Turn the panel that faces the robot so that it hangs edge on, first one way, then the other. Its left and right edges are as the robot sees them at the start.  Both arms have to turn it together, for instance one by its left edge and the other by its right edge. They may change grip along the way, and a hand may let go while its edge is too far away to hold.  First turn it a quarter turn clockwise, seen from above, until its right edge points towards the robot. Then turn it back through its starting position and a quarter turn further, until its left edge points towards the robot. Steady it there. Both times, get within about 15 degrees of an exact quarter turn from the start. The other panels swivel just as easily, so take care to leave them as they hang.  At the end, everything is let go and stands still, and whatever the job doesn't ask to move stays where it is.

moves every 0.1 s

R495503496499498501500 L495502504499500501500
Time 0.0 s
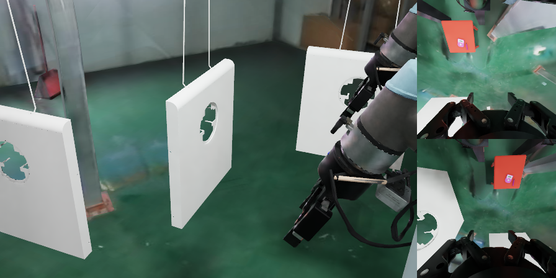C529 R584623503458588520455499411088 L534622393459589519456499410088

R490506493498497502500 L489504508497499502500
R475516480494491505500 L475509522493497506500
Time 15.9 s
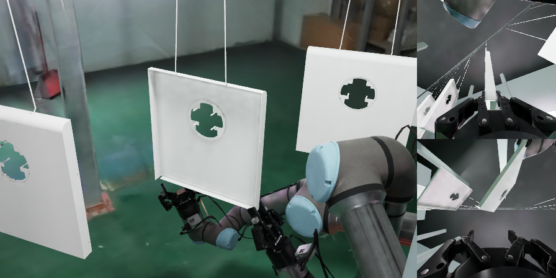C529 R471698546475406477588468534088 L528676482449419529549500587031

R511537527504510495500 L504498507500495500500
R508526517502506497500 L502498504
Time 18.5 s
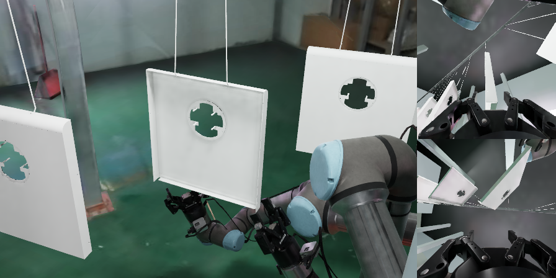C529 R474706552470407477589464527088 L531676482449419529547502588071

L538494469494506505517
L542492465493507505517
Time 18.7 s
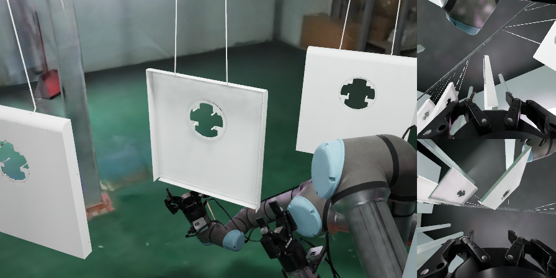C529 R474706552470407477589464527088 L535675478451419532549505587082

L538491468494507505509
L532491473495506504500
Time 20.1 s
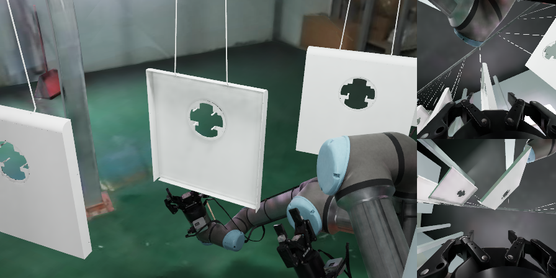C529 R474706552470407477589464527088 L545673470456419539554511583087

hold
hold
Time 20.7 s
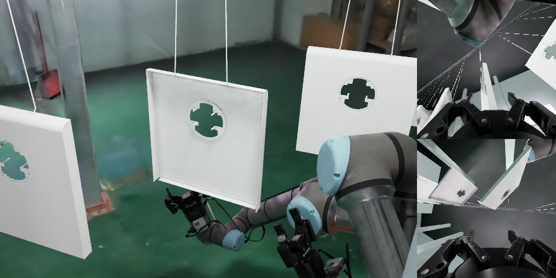C529 R474706552470407477589464527088 L545673470456419539554511583087

done
